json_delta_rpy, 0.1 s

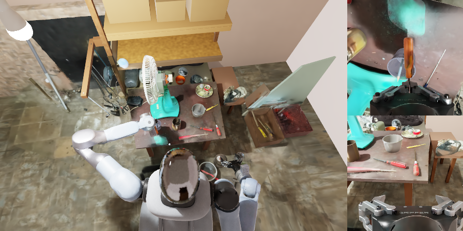R 295 -334 115, 79 21 -58, 24 -97 -3, 103. L 525 205 112, 48 4 -88, -35 93 -15, 3. Camera -110 8 1353, 49 3 -87, 5 -100 -1

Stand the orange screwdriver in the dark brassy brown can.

{"left": {"position": {"x": 12.3, "y": -22.5, "z": 11.6}, "rotation": {"roll": 0.2, "pitch": -4.0, "yaw": -1.5}, "grip": 0.00}}
